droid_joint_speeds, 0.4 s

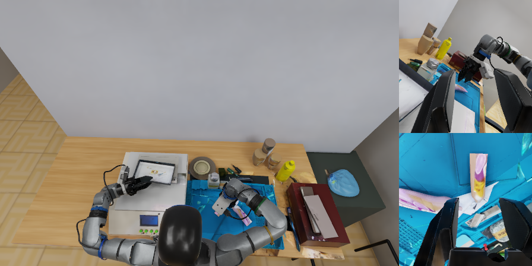R joints -68 -79 59 -21 5 -6 80, 227 -164 103, -3 9 -100, 64 77 5, 40. L joints -22 83 -9 9 -98 35 -73, 263 160 244, 24 -95 18, -81 -9 57, 37. Camera -118 -22 1035, 63 -2 -78, 0 -100 3

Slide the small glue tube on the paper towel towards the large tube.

done
